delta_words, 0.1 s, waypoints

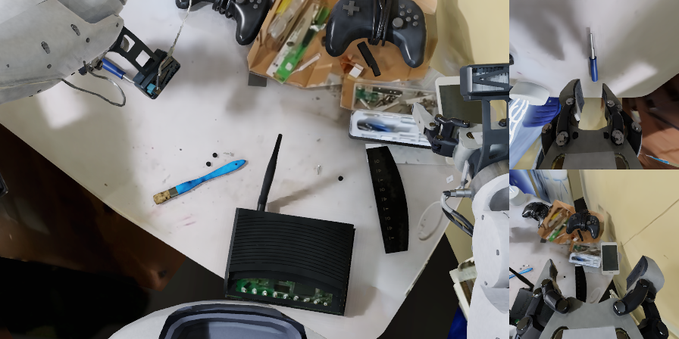R 270 772 271, -3 55 83, 100 0 4, 126. L -240 932 407, -13 98 17, -57 7 -82, 34. Camera 986, 0 97 23, 100 0 0

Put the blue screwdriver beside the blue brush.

L left 1 down 36 tipaway 0 open 1
